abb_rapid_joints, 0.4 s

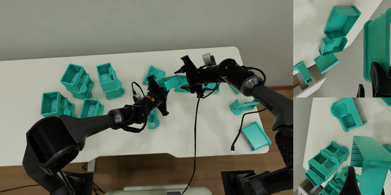R joints 16 100 -64 48 36 36, 380 -108 220, 34 55 -76, -70 -39 -59, 58. L joints -49 109 -58 -38 -18 -105, 350 -47 186, 65 -53 -54, 75 34 57, 2. Camera 25 8 852, 40 3 -91, -1 -100 -4
T_ROB_R: MoveAbsJ [15.8,99.7,-64.2,48.2,36.1,35.6], vmax, fine, tool0;
T_ROB_R: g_MoveTo 57.6;
T_ROB_L: MoveAbsJ [-49.0,109.2,-58.1,-38.2,-18.2,-104.7], vmax, fine, tool0;
T_ROB_L: g_MoveTo 2.2;

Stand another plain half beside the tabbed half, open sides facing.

T_ROB_R: MoveAbsJ [26.9,95.7,-54.3,19.4,18.8,33.2], vmax, fine, tool0;
T_ROB_R: g_MoveTo 12.4;
T_ROB_L: MoveAbsJ [-37.6,94.3,-46.2,-13.5,2.1,-84.6], vmax, fine, tool0;
T_ROB_L: g_MoveTo 0.0;
